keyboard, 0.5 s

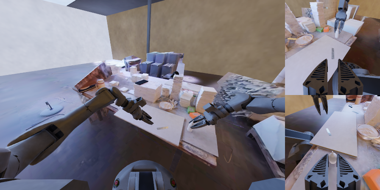R 386 545 470, -63 76 13, 21 0 98, 36. L 62 494 468, 69 72 10, 15 0 -99, 43. Base. Camera 610, 0 51 86, 100 0 0

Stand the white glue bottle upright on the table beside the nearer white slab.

R> d3 f2 s2 l1 z40 L> z2
